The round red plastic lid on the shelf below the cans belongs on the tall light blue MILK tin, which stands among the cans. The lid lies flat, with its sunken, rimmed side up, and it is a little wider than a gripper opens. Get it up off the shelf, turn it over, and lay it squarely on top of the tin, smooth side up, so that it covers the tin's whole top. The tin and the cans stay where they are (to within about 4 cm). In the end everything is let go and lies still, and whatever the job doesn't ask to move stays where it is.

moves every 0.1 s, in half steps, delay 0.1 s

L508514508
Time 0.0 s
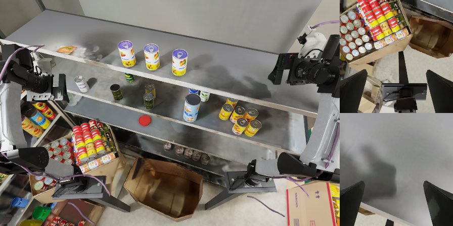C557 R605618370495554584600500506087 L386646362499587549600500502087

L514528515
L525550529505498503500
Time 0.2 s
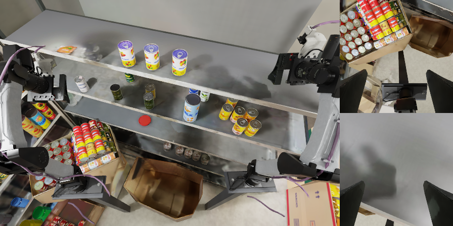C557 R605618370495554584600500506087 L387648363499588548600500502087

L536562535507498505500
L549584536509496504500
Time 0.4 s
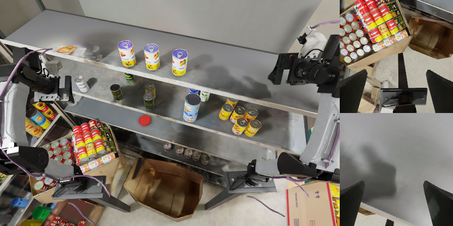C557 R605618370495554584600500506087 L389654367500587548600500500087

L554600541511492506500
L556612539511490506500
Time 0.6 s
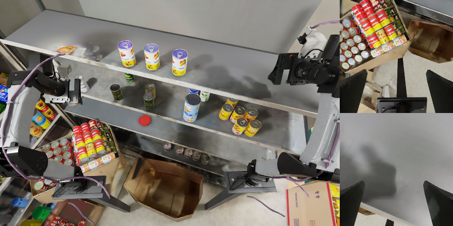C557 R605618370495554584600500506087 L393662371499586551600502499087

L555616537511488506500
L552614534513488505500
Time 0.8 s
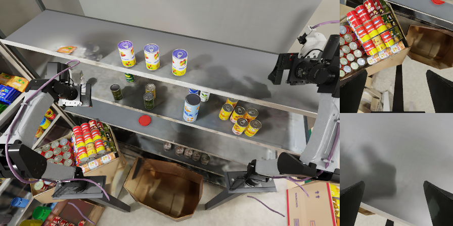C557 R605618370495554584600500506087 L399674376498584554600503499087

L552612532515488505500
L551616526513488505500
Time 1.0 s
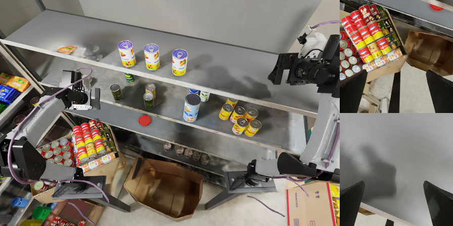C557 R605618370495554584600500506087 L406686380497580559600504500087

L547622520511488506500
L544624515510488506500
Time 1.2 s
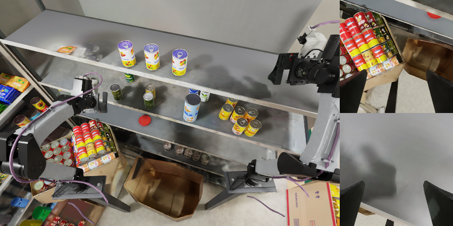C557 R605618370495554584600500506087 L410694383496578562600505501087

L541618511511488506500
L541612508513490505500
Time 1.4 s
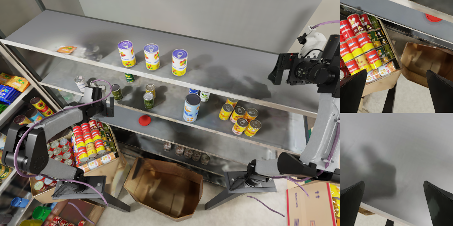C557 R605618370495554584600500506087 L414704384495575565600505502087

L538608504513490505500
L535606503513490505500
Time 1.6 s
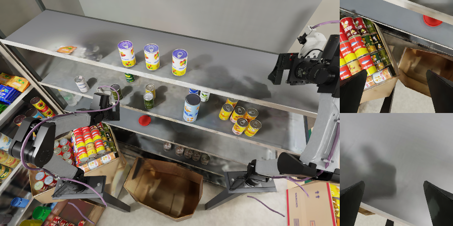C557 R605618370495554584600500506087 L420716386494571570600506503087

L533604501513490505500
L531602499514490507500
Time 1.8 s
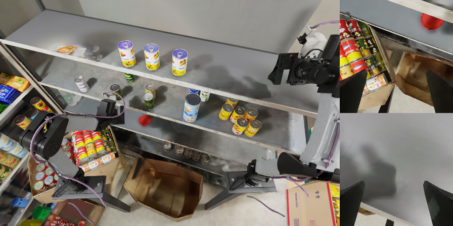C557 R605618370495554584600500506087 L423723387493568573600506504087

L530602498514490507500
L528602496515490505500
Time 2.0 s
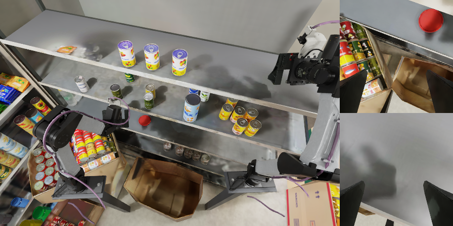C557 R605618370495554584600500506087 L426732387492565576600506505087

L525602494515490505500
L523606493515490505500
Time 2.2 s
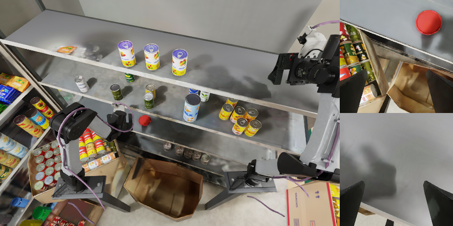C557 R605618370495554584600500506087 L430740388492561579600506506087

L523606495517490504500
L530604508523492501500
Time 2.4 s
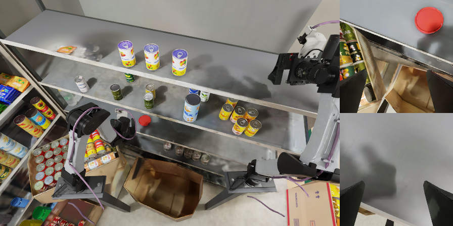C557 R605618370495554584600500506087 L432750386491557581600506507087

L539600520527494500500
L549600538529496500500
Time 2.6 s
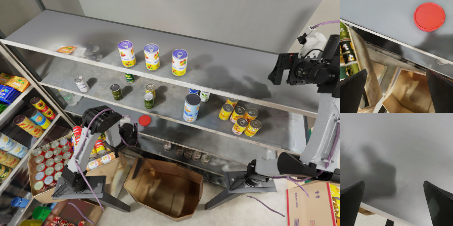C557 R605618370495554584600500506087 L435760386490552585600506508087

L556602549529500500500
L562588570528502498500
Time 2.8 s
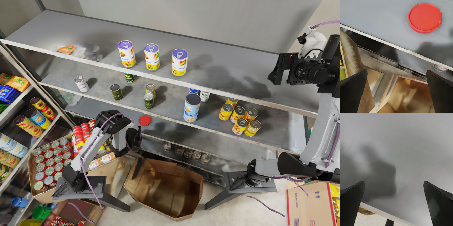C557 R605618370495554584600500506087 L440772390492544589600503508087

L563576582527504500500
L561556591523504501500
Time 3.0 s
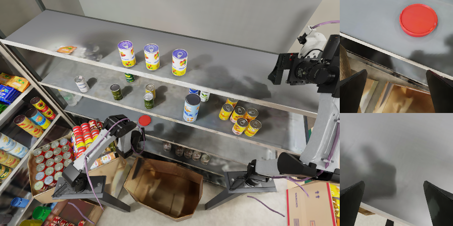C557 R605618370495554584600500506087 L444779395493540591600502507087

L555544592521506504500
L538536582515504505500
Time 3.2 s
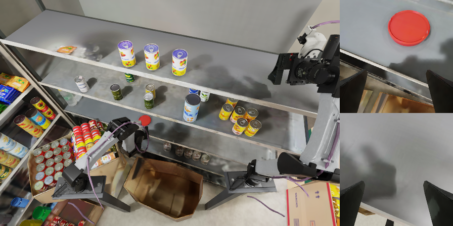C557 R605618370495554584600500506087 L449784402494534594600500506087

L526536572510504506500
L511532559505504505500
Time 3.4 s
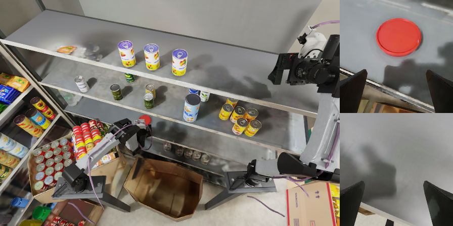C557 R605618370495554584600500506087 L454787408496530595600500505087

L502526555505504505500
L499520541
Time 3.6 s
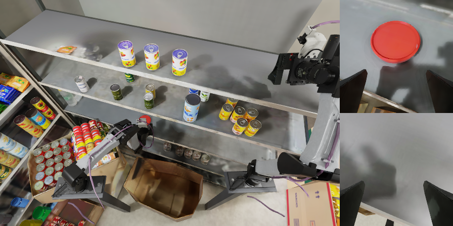C557 R605618370495554584600500506087 L454790413496529596600500504087

L500516529
L502510518
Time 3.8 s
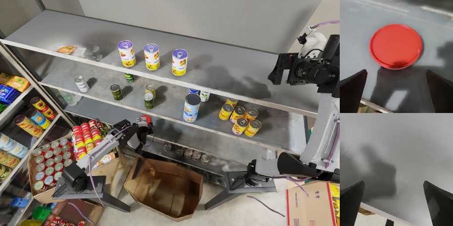C557 R605618370495554584600500506087 L454792416496529596600501504087

L503504512
L500502510
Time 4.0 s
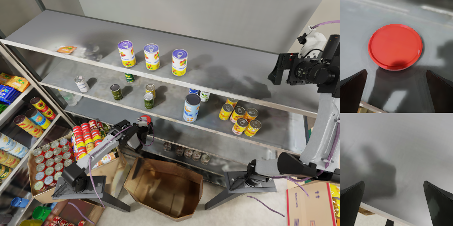C557 R605618370495554584600500506087 L454792416496529596600501503087

L500502510
L500502510
L500502510
L500502508
L498502509
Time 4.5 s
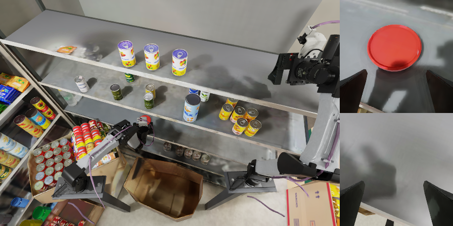C557 R605618370495554584600500506087 L455792417497528596600501503087

L497502507
L497502507
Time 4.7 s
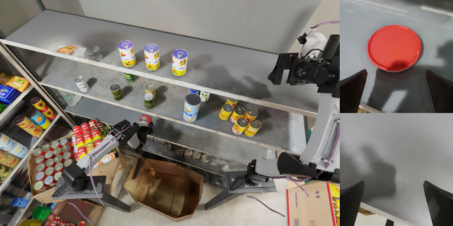C557 R605618370495554584600500506087 L454792417497528596600502503087

L499502506
L499502504
L499502504
L499502504
L499502504
L499502504
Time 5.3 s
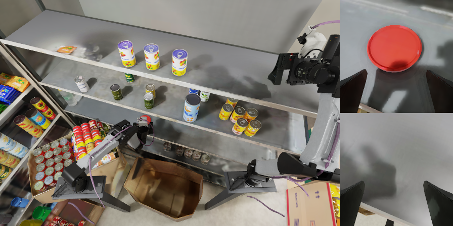C557 R605618370495554584600500506087 L454792417497528596600502503087

L499502504
L499500504
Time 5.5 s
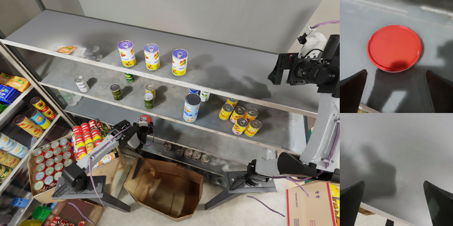C557 R605618370495554584600500506087 L454793417497528596600502503087

hold
hold
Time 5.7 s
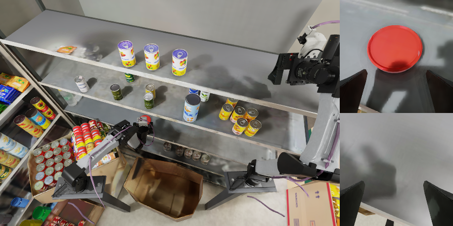C557 R605618370495554584600500506087 L454793417497528596600502503087

hold
L498510511494500499500
L494522518487500499500
L492518528487498497500
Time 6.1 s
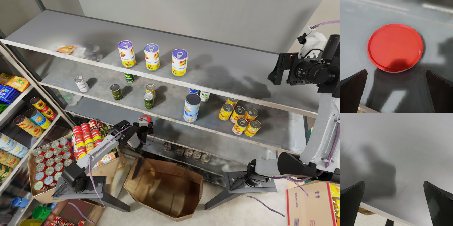C557 R605618370495554584600500506087 L454794418496531595600504503087

L495510532490498494500
L503502522496500491500
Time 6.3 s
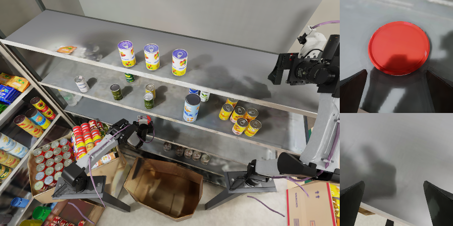C557 R605618370495554584600500506087 L452796420495535593600506503087

L506498519498500492500
L505500515496500493500
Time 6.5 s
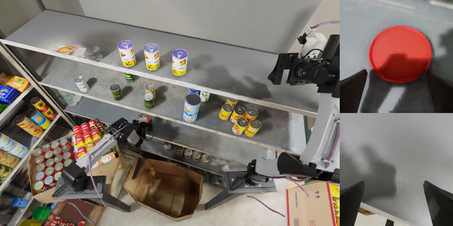C557 R605618370495554584600500506087 L452796422495537593600505503087

L505498515497500495500
L503498516499500494500
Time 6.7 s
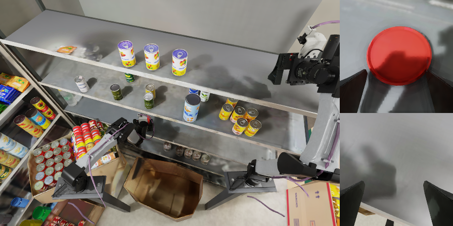C557 R605618370495554584600500506087 L452797423496538592600505503087

L504496518497498495500
L503498516497498495500
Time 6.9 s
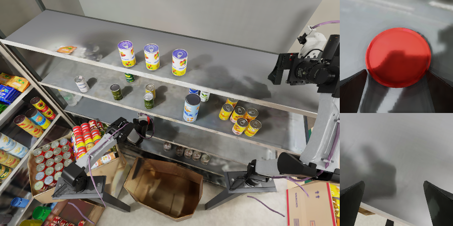C557 R605618370495554584600500506087 L452797424496539592600504502087

L503498516497498495500
L503498516497498495500
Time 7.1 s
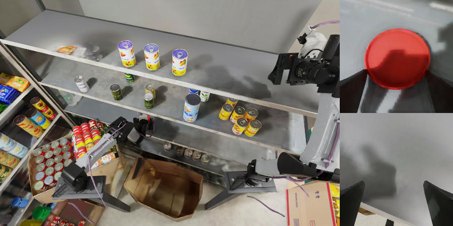C557 R605618370495554584600500506087 L453797426496540592600504503087

L503498512
L503498505
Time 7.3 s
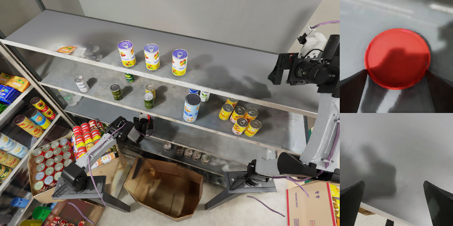C557 R605618370495554584600500506087 L453797427496541591600504503087

L503498503
L502498502
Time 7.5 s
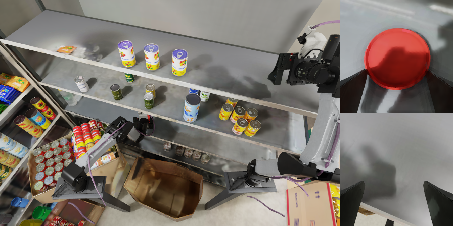C557 R605618370495554584600500506087 L453797427496541591600504503087

L502498502
L502498502
L502498502
L502498502
L502498502
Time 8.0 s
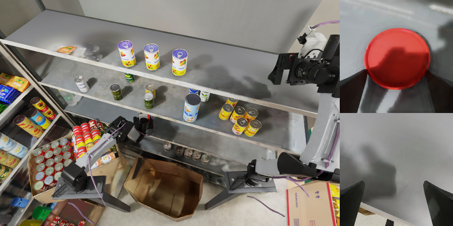C557 R605618370495554584600500506087 L453797427496541591600503503087

hold
L500498502502500498494
